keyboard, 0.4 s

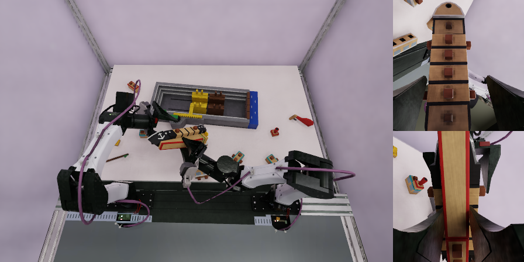R -64 719 339, -85 -13 50, 39 -80 45, 31. L -112 719 405, 83 50 22, 36 -81 47, 85. Camera 935, -1 88 48, 100 2 0

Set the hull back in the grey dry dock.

R> f3 w2 e1 x31 L> a2 s9 k1 e1 j1
